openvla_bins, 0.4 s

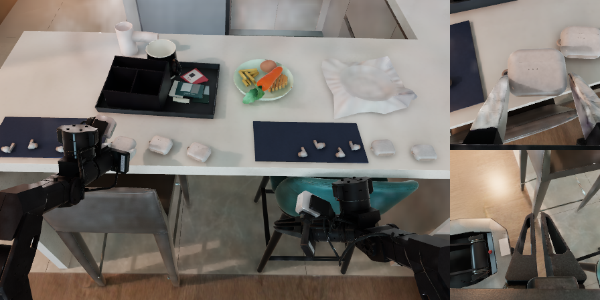R 123 172 763, -86 10 50, 27 -75 60, 9. L -265 -4 868, 21 -32 92, 96 23 -14, 60. Camera 751, 2 -61 -79

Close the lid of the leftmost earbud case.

128 128 128 128 128 128 22 117 124 148 122 116 114 49
